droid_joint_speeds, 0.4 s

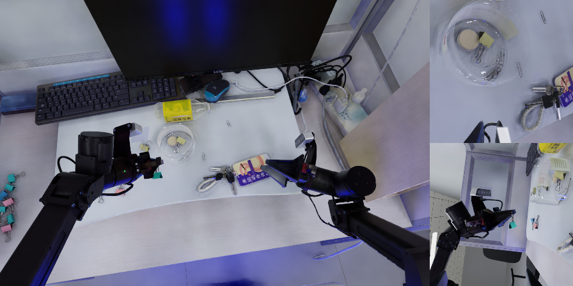R joints -1 94 32 73 -67 91, 343 -152 202, 40 92 5, 14 0 -99, 59. L joints -17 97 80 -37 25 -22, 399 114 168, 38 -56 -74, -15 -83 54, 11. Camera 151 -3 814, 40 -5 -92, -13 -99 0

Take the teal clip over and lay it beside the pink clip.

[0.00, 0.00, 0.00, 0.00, 0.00, 0.00, 0.32, -0.08, 0.15, 0.19, -0.37, -0.63, 0.29, 0.95]
